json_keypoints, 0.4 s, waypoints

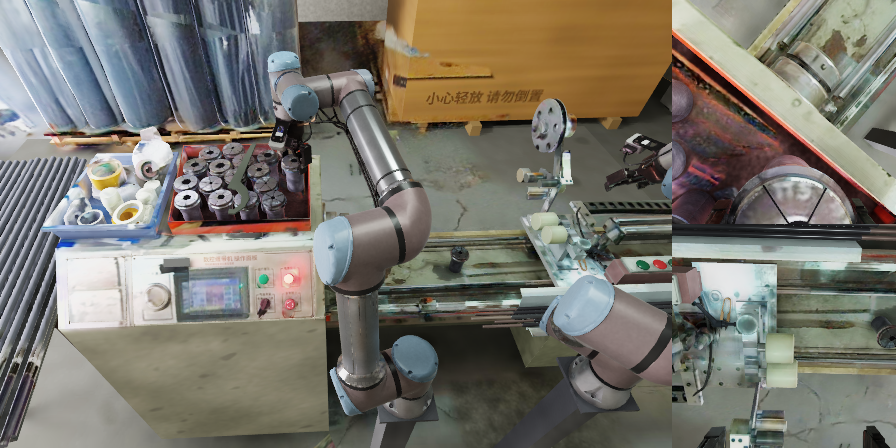R 374 -341 582, 48 -1 -88, -1 100 -1, 87. L 503 577 585, -1 0 -100, -77 -64 1, 76. Camera -427 496 1288, 70 -3 -71, -4 -100 0
{"right": {"points": [317.2, -340.5, 687.8, 375.0, -394.6, 583.0, 373.9, -287.6, 581.7]}, "left": {"points": [504.5, 577.2, 705.3, 466.1, 546.3, 585.8, 539.6, 607.6, 584.7]}}

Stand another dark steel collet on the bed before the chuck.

{"left": {"points": [502.4, 509.4, 755.2, 480.3, 491.7, 635.3, 523.4, 527.6, 635.2]}}
